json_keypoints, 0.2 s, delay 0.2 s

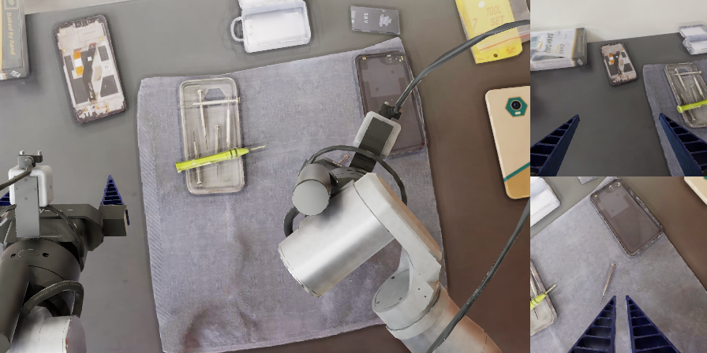R 398 -127 80, 44 -19 -88, -54 -84 -9, 15. L 443 229 113, 81 -11 -58, -14 -99 1, 103. Camera 155 20 1117, 25 -4 -97, -15 -99 0
{"right": {"points": [344.7, -103.9, 185.0, 407.0, -112.5, 81.4, 388.3, -141.3, 78.3]}, "left": {"points": [346.1, 242.3, 182.7, 434.3, 167.4, 113.5, 451.0, 289.7, 112.4]}}

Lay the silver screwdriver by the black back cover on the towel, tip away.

{"right": {"points": [363.2, -79.8, 177.9, 419.0, -96.3, 71.7, 397.4, -121.9, 69.6]}}
